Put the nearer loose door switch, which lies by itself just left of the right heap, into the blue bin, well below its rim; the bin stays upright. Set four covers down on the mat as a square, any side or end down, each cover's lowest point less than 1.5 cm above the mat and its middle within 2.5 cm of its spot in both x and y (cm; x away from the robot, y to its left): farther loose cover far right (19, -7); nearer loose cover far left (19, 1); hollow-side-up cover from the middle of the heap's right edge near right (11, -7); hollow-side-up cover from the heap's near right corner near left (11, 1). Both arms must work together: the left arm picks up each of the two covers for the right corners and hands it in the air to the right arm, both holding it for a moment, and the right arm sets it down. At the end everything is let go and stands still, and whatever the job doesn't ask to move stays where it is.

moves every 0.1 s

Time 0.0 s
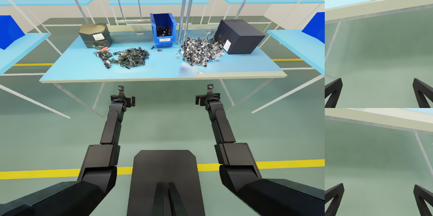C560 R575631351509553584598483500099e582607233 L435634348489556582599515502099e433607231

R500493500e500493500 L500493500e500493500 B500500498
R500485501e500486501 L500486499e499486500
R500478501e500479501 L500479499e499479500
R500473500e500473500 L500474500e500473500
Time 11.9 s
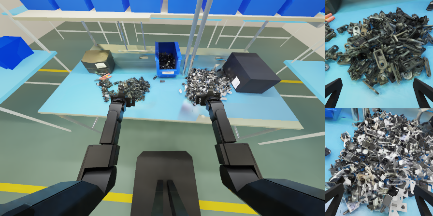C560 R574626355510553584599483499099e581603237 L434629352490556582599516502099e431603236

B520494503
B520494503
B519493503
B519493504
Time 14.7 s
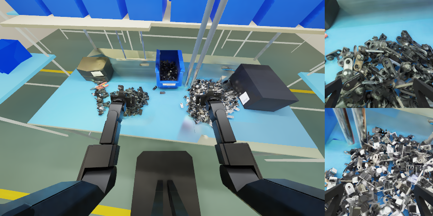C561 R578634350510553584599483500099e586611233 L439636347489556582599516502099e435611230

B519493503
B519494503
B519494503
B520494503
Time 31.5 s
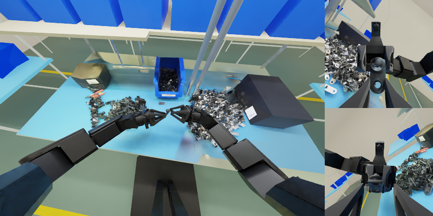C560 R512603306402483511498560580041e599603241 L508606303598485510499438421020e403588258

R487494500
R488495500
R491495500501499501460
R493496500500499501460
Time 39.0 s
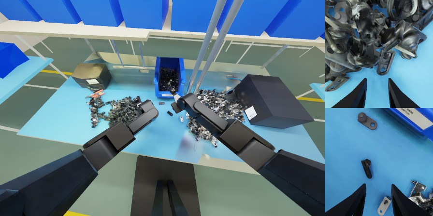C560 R523632326480593531583499556035e594592263 L468647317475596513573510568029e435596264

R496502492 L505503497497497499500
R498503491e503494501 L502501500
R497504492e503495502 L501505500
R500502495 L505507499e514509486
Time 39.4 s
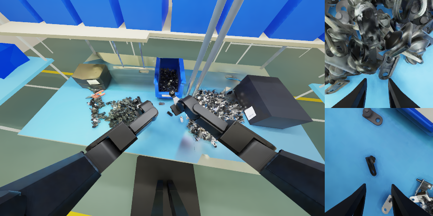C560 R521635324480594529583501556035e593593263 L466651319474596512573511568029e436599263

R500498501 L507507499e516509485
R499498501 L506507498
R499498500 L505503499
R499498500 L505499500
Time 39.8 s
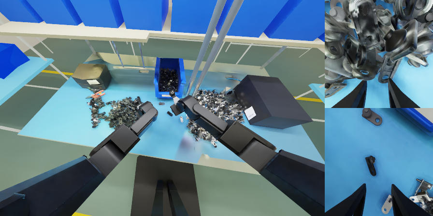C560 R521635324480594529583501556035e593593263 L466653319475596511572511568029e439601259

R500498500 L506498500
L506498500
L506498500
L506499500
L506498501
L504499500
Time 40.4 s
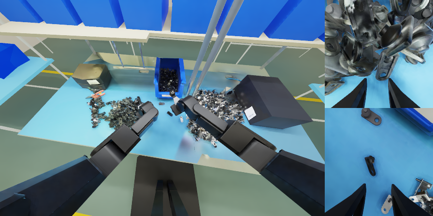C560 R521635325480594529583501555035e593593263 L467653319476596511572511568029e439601259

hold
R499498500
R499498500
R499498501
R499498501
R500498501
R500498500
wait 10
L500499503
L500500506501499501500
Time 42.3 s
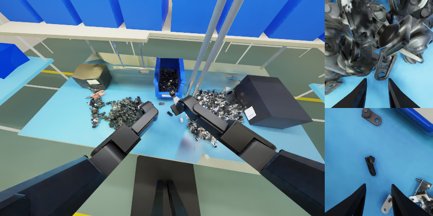C560 R521635325480594529583501556035e593592263 L467653319476596511572510568029e440601259

L499501508
L500501506
L497500505e510503495
L497501504e511504493
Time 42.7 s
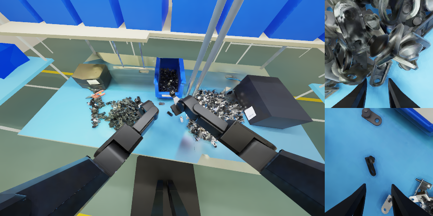C560 R521635325480594529583501556035e593592263 L467654322475596512572510568029e443602259

L500503498
L497502497
L497500500499499501495
L497499501500499501495
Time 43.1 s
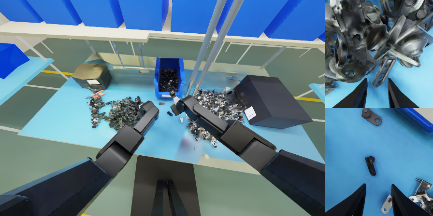C560 R521635325480594529583501556035e593592263 L468655321476596511572510569026e444603257

L497499501500499501495
L498498502500500501495
L498498502500500501495
L498498502500500501495
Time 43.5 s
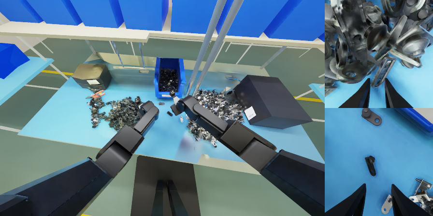C560 R521635325480594529583501556035e593592263 L467655321476596511572510569019e444603257

L498499501500500501495
L498499501500500500495
L498499500500500500495
L499499500500500500495
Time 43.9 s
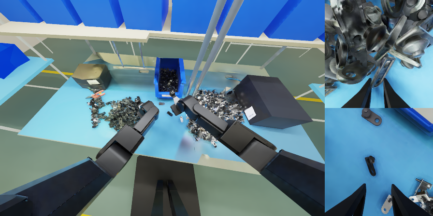C560 R520638325480594529583501556035e592596263 L466658321476596511572510569016e443606257

L500499500500500500495
L500499500500500500507
hold
hold
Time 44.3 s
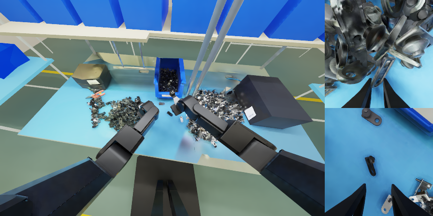C560 R520638325480594529583501556035e592596263 L466658321476596511572510569016e443606258

hold
L501497498
L503495496500501501500
L507492493502507501500
L510489492505513502495e497505481
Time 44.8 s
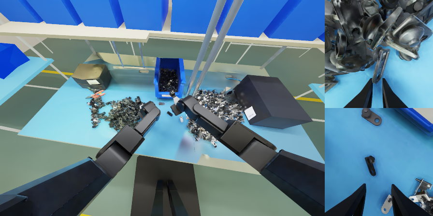C560 R520638325480594529583501556035e592596264 L468656320473595514575512565011e443606257

L511487489508520501495e491507471
L517490483507524497495
L500500500500500500495
L500500500500500500500
